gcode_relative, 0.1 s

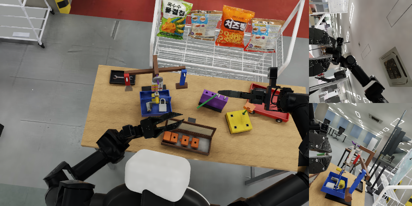R 507 -233 295, 11 98 -15, 48 -18 -86, 6. L 380 -72 292, 26 -87 41, -91 -37 -21, 21. Camera -8 16 1328, 39 2 -92, 9 -100 2

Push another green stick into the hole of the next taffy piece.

T1 G91 G1 X-13.2 Y2.9 Z2.0 A5.1 B5.3 C-2.1 S0.0
T2 G91 G1 X0.0 Y0.0 Z0.0 A0.0 B0.0 C0.0 S22.0
